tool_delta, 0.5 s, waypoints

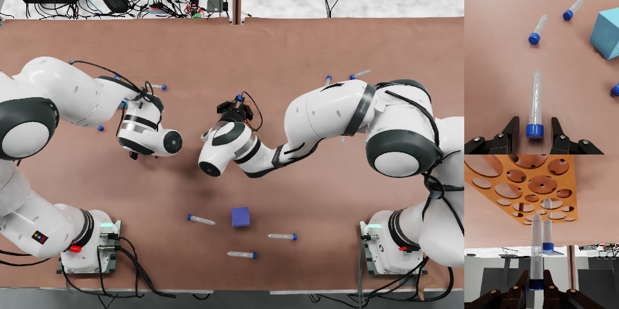R 20 894 542, 25 41 88, -97 3 26, 20. L -394 1027 427, -60 74 31, 47 2 88, 42. Camera 1045, -1 94 35, 100 1 0

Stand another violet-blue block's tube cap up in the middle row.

R524505511499500501480 L501500499500500497501
